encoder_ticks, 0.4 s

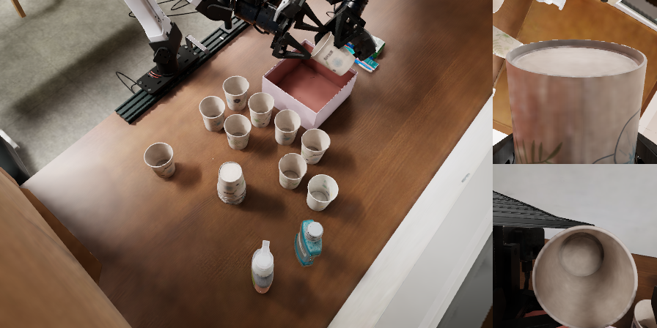R joints 32 71 35 25 16 2, 366 -79 257, 94 25 -21, 26 -96 2, 92. L joints -23 111 62 46 53 -115, 406 -70 248, 24 -97 -2, 46 9 88, 67. Camera 665 -661 871, -30 35 -89, 76 65 0
2412,2854,2445,2330,2228,2071,92,1785,3312,2758,2572,2651,738,67

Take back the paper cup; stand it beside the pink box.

2398,2888,2477,2341,2230,2076,92,1785,3309,2760,2570,2652,742,61
